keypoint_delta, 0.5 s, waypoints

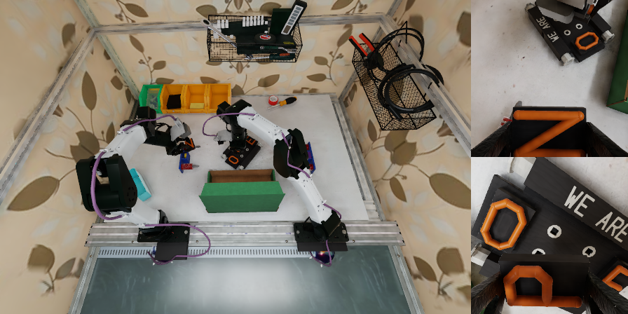R -12 765 475, 0 100 0, 8 0 100, 54. L -225 688 449, 65 71 25, 35 0 -94, 53. Camera 840, -3 87 49, 100 4 0

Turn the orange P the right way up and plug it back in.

R503496499452500535552501460 L500501501498500506503500494
